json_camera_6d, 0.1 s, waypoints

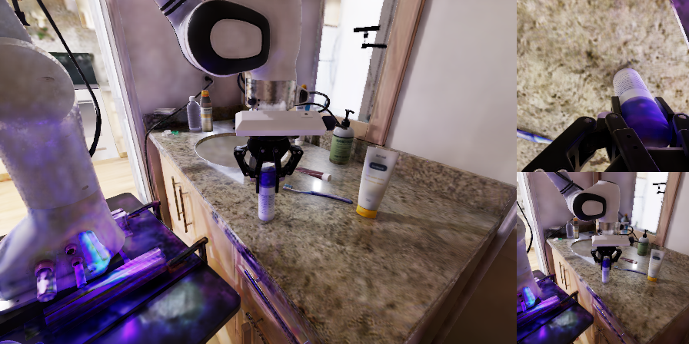R 19 32 486, -1 89 45, -100 2 -6, 37. Camera 325, 2 -89 -45
{"arm": {"position": [0.019, 0.032, 0.486], "rotation": [0.064, 0.454, -0.889, -0.998, 0.018, -0.062], "gripper": 0.037}}

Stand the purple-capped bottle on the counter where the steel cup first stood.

{"arm": {"position": [0.016, -0.005, 0.473], "rotation": [0.062, 0.452, -0.890, -0.998, 0.011, -0.063], "gripper": 0.000}}
